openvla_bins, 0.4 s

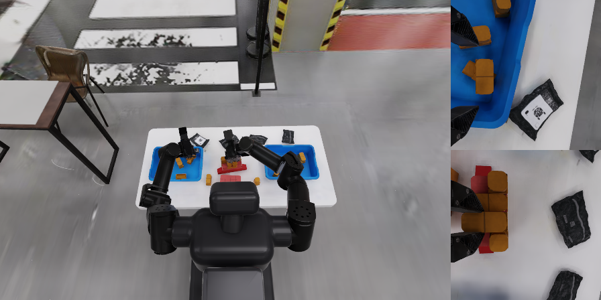R 52 60 1485, 9 26 96, 98 -21 -4, 25. L -224 22 1534, -7 11 99, 98 -19 9, 77. Camera 1437, -2 -52 -86

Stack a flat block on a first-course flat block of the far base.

128 130 132 128 128 128 0 128 128 128 128 128 128 190
